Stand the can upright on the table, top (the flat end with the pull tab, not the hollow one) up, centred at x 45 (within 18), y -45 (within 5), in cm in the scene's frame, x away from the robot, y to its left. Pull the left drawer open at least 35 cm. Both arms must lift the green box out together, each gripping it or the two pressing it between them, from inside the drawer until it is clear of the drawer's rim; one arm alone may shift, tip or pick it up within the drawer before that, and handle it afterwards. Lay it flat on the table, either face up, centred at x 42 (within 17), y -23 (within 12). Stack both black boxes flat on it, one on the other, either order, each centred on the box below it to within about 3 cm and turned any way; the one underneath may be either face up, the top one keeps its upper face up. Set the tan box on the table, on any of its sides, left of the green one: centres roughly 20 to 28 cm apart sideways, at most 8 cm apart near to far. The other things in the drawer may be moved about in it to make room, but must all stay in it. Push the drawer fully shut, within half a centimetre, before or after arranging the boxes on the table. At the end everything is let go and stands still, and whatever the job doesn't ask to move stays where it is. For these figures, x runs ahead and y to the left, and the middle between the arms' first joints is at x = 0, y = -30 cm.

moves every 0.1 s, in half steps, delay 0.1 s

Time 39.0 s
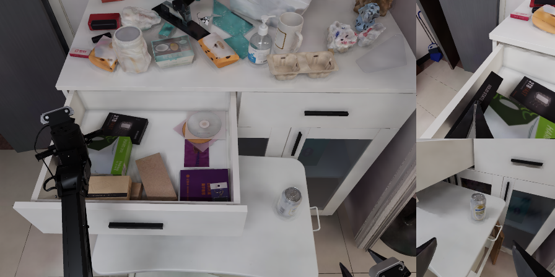C554 R595720311465525590593500536088 L402683387454539580587504548000

L466532500491524493500
L468530502493524493500
L466528504493518495500
L468528504494514497500
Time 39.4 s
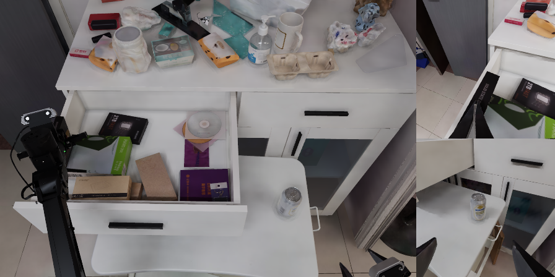C554 R595720311465525590593500536088 L394682388466537586593499537000

L480498501498524500500
L496468497501538504500
L508470497501542506540
L512484496501538506540
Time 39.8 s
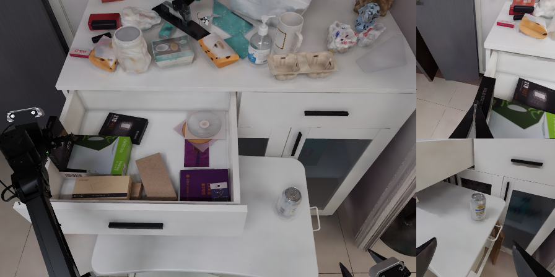C554 R595720311465525590593500536088 L390679388480536591598499521005

L510504501497536504540
L510508503496536503522
L510506501496524503509
L508504497498510502500
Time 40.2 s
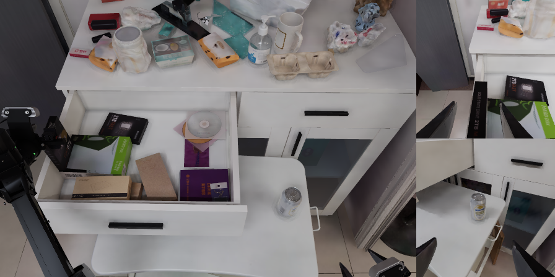C554 R595720311465525590593500536088 L391677388499535594600500501051

L504504497
L506502499
L506494497
L506494497
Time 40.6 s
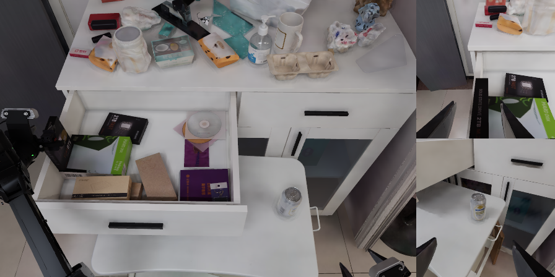C554 R595720311465525590593500536088 L390679388501536593600499499052

L506494497
L506492497
L506494497
L506494497
L506494497
L506494497
L506494497
L504508499496502503500
L504522501492504503500
L502534502488502502500
L500542502488502502500
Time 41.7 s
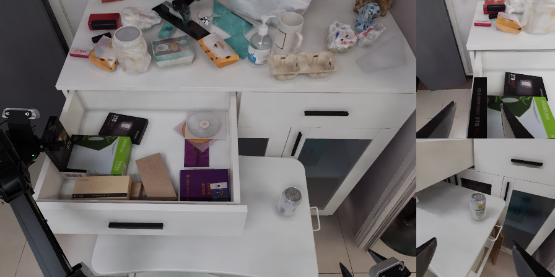C554 R595720311465525590593500536088 L391680388502538593600500498052

L498538502488500502500
L498528500490500503500
L500514500495500505460
L500510500496500503460
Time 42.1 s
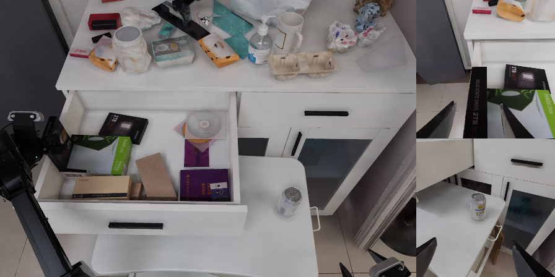C554 R595720311465525590593500536088 L391685389502543590600500498046

L500508500498500502461
L498506498498500502480
L498508498498500502480
L498508498498500500480
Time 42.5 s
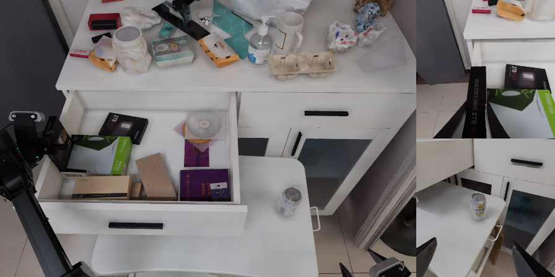C554 R595720311465525590593500536088 L391686389502543590600500498021

L502494488496500501490
L507480475
L507484445490500501490
L506490419486502504490
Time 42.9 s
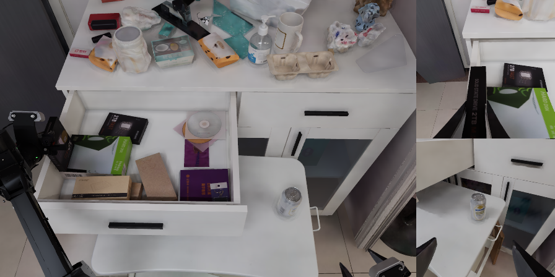C554 R595720311465525590593500536088 L392684386502545589600499498021

L505494400482502502490
L509492400484504502490
L510514422486504502490
L511532444490506501490
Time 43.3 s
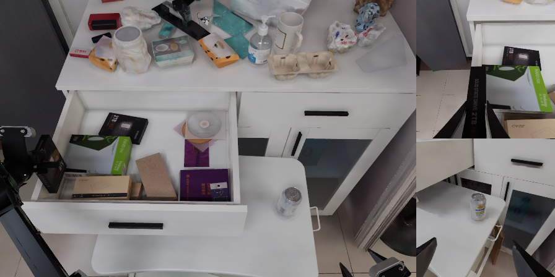C554 R595720311465525590593500536088 L391683371500553585600500499021

L506548471496504503490
L503552492503506504490
L500544500505504505490
L500534502505504505490
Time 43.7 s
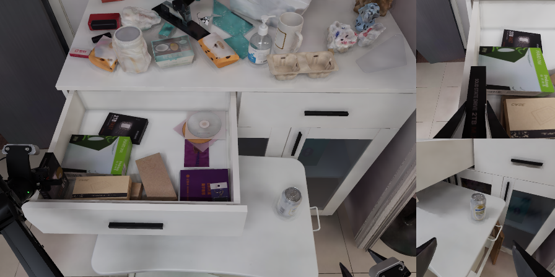C554 R595720311465525590593500536088 L392694363502557582600499499021

L500520502505504505490
L500518500
L500516500500502502526
L500514500496500501526
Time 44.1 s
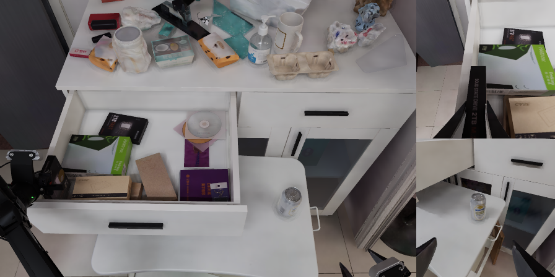C554 R595720311465525590593500536088 L392697363501554584600501498023

L500512500496500501520
L502506498
L500506498
L500504498
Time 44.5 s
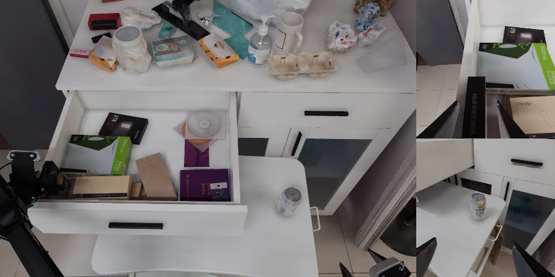C554 R595720311465525590593500536088 L391698364501555583600501498045

L500504498
L502476498
L502450498
L512442498496498501460
L520454501492496499460
L547486520482486498469
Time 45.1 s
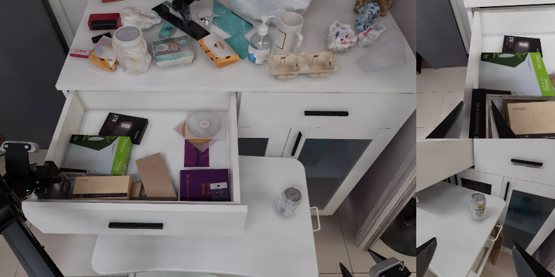C554 R595720311465525590593500536088 L392688364500554584600503498021

L569512533475476497489
L585538545473468497500
L581552548474460499500
L579564550478456503500
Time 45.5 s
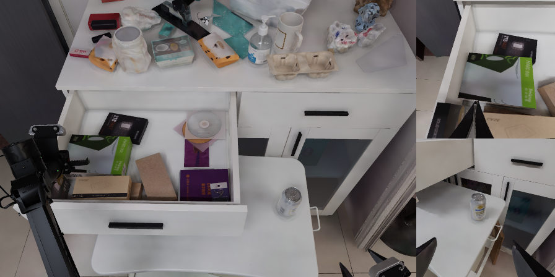C554 R595720311465525590593500536088 L407689372490565576599503510000

L577568548482454504500
L575568549491452507500
L575568547495452509500
L572564543502454512500
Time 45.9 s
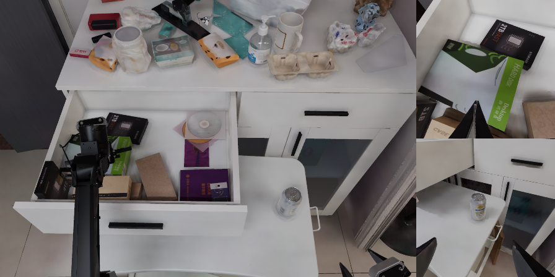C554 R595720311465525590593500536088 L424700381473571565595508531000

L568562540506456513500
L553548531508464515500
L539538523508470513500
L513512510507480509500
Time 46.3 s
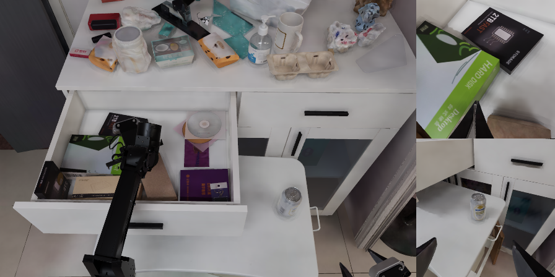C554 R595720311465525590593500536088 L441714391453568556583514553000

L496498499503488508500
L489492493501494506500
L487496494499496506500
L491500493497498506500
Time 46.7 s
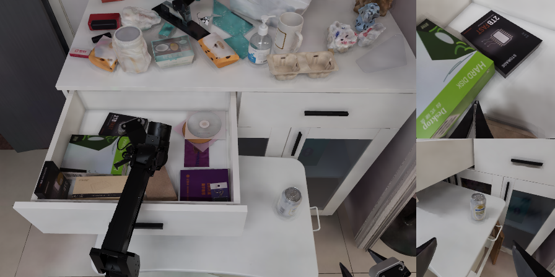C554 R595720311465525590593500536088 L442715392449565556580513559000

L491500493497498506500
L491500493497498506500
L491498493499498506500
L491498493499498506500
L491494495
L491490493
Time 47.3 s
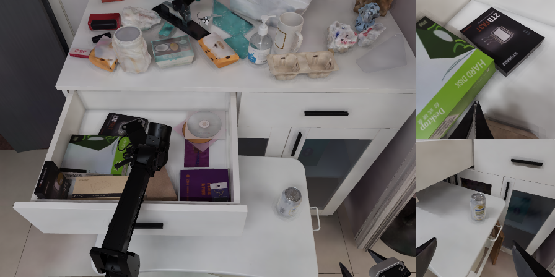C554 R595720311465525590593500536088 L442716392448566555580513559000

L491490493
L491490493
L487502494489504508500
L483514494481512509500
L483530494473516510500
L485540496469518508500
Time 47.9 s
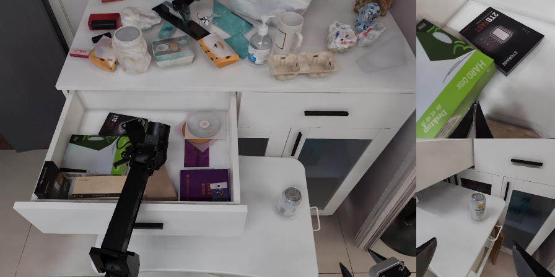C554 R595720311465525590593500536088 L442716392449566555581516556000

L487538496469518508500
L489530493473518508500
L487516492489502508500
L483506492501488506500
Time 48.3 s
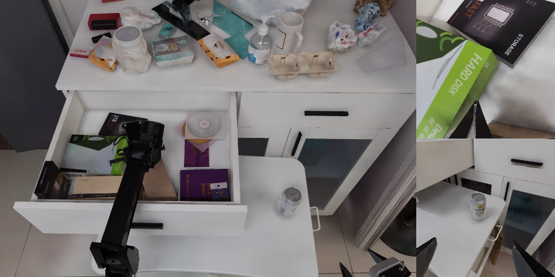C554 R595720311465525590593500536088 L439723392452574548586527544000

L477498491511476505500
L473492491517470506500
L470488490517468506500
L464486489517466508500
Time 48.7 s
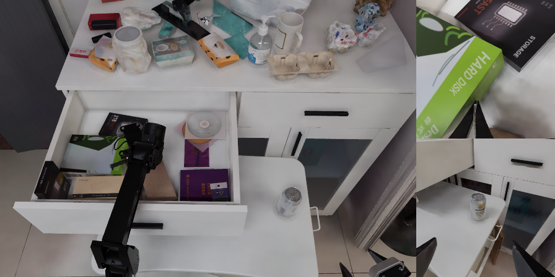C554 R595720311465525590593500536088 L438724392448571547580523555000

L462486487517466510500
L456484486516464514500
L424472478510462527500
L393458470505460540500
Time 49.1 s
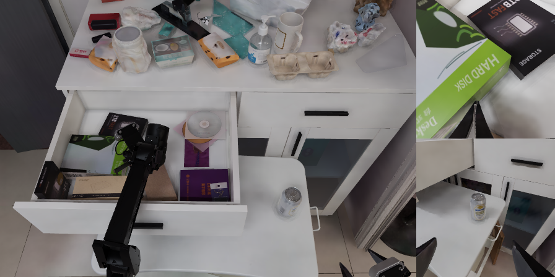C554 R595720311465525590593500536088 L438724392444568547572513568000

L374444462503460550500
L357428452502454560500
L360402446507454566500
L363376439511454569500
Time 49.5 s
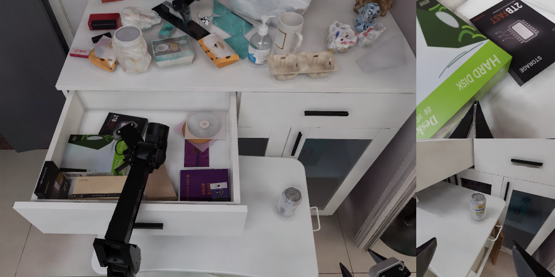C554 R595720311465525590593500536088 L437724394443567547570510570000

L367366437513454571500
L369358436515456571500
L371364436517456566500
L373378436514458561500
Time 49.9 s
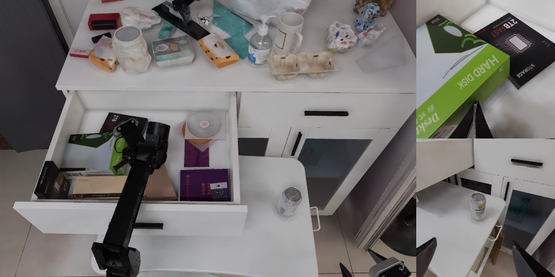C554 R595720311465525590593500536088 L437716393440561552571511569000

L373394438511458557500
L377406439507460554500
L377418441502464546500
L378426443497468539500
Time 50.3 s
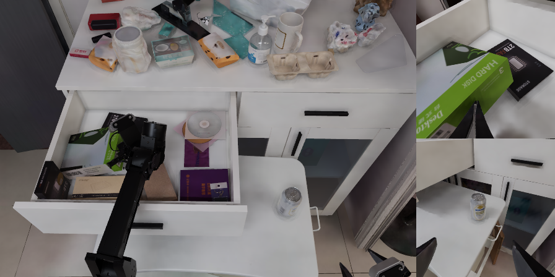C554 R595720311465525590593500536088 L435706393437551559573510568000

L378436447494474533500
L380450449490476530500
L383464453487478526500
L387478456483482522500
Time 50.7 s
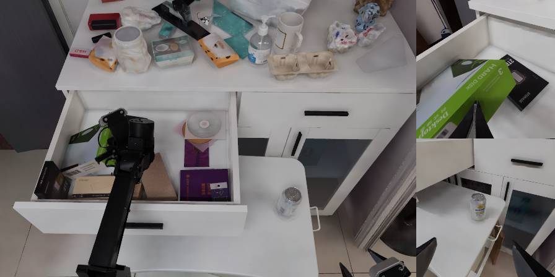C554 R595720311465525590593500536088 L430696392440546566577509564000

L390490460480484519500
L394500461480486517500
L397512465480490515500
L401522469477492513500
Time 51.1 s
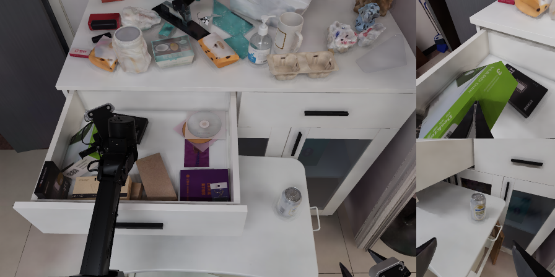C554 R595720311465525590593500536088 L424689392446544572582507557000

L406532472477496509500
L414542475475500507500
L420550478474504503500
L429560483474506499500
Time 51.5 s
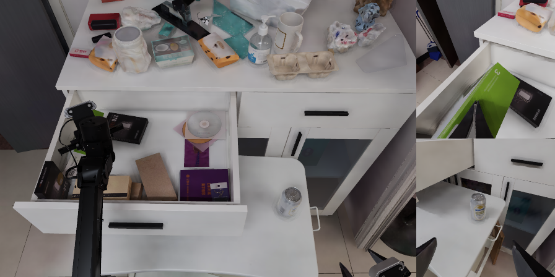C554 R595720311465525590593500536088 L416684392452540578586505551000

L438560488477510497500
L444560491479514495500
L451558496481520492500
L458554499483522490500
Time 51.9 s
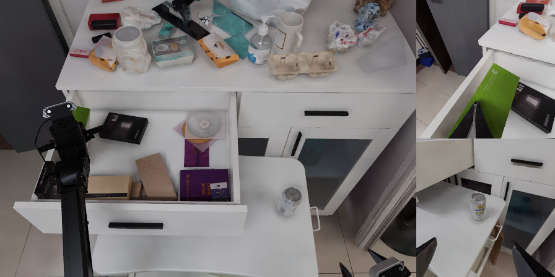C554 R595720311465525590593500536088 L404681392461537584591502541000

L462550503485520492500
L466544504489518493500
L478506499494526499500
L496466497499538504500
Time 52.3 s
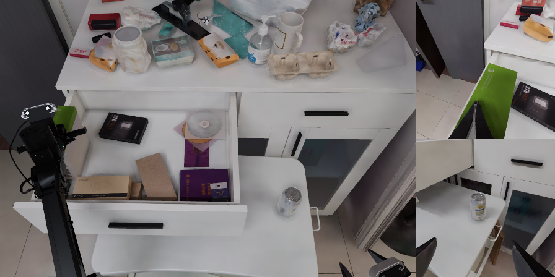C554 R595720311465525590593500536088 L394682392470537588594499533000

L508468485499542504540
L509482475497538504540
L509506473492536503540
L507514475492534503540
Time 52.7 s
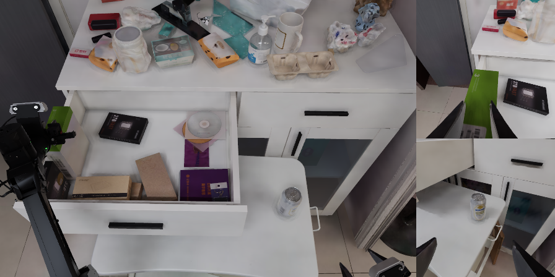C554 R595720311465525590593500536088 L394676389491536593600500510037

L508510485494524503540
L507504493496512503528
L506504497498504502512
L504504499
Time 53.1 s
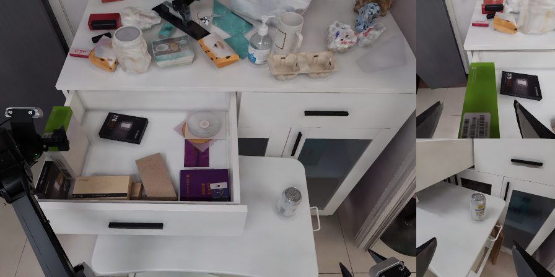C554 R595720311465525590593500536088 L394677386501539592600501499085

L504502499
L504498499
L504498497
L504496497
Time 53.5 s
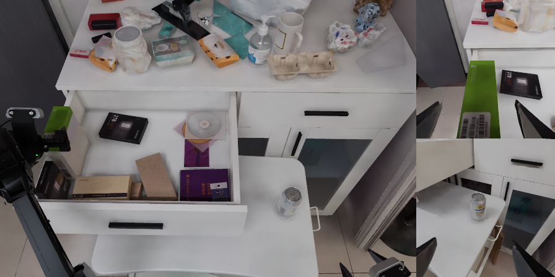C554 R595720311465525590593500536088 L394678387501539592600500499087

L504494497
L504494497
L504494497
L504496497
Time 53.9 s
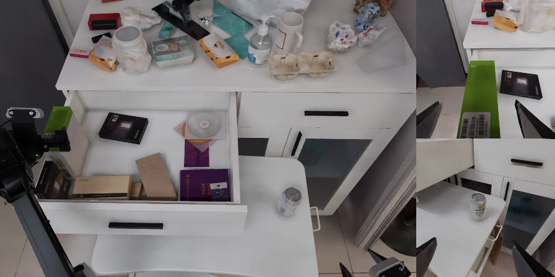C554 R595720311465525590593500536088 L394678387501539592600500499087

L504496497
L504496497
L504496497
R500502500 L504514497498502502500
L502532500496502501500
L502540502494502503500
L502536502497502504500
L500534500497502504500
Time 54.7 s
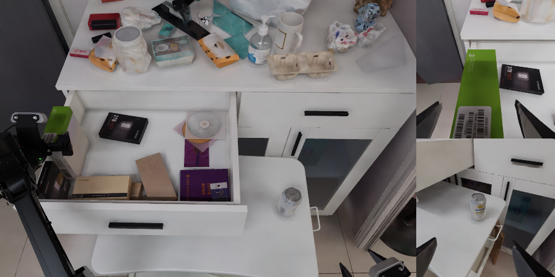C554 R595720311465525590593500536088 L394685387502543590600498498087

L498532500497500506500
L498532498497500506500
L500526498
L500510498501500504460
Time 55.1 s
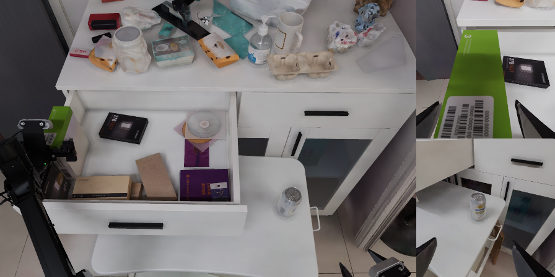C554 R595720311465525590593500536088 L394693387502546589600499498087

L500496500501500504460
L500494498501500504460
L502496498501500504460
L498498498501500504460
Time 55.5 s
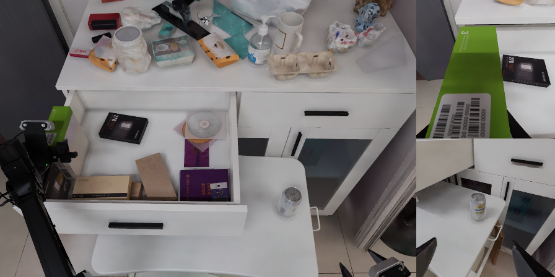C554 R595720311465525590593500536088 L394694387503546589600499498048

L496498499501500504460
L498498498501500504460
R477484523501490494500 L520468499505502491490
R455468544500480488500 L540440501509502479490
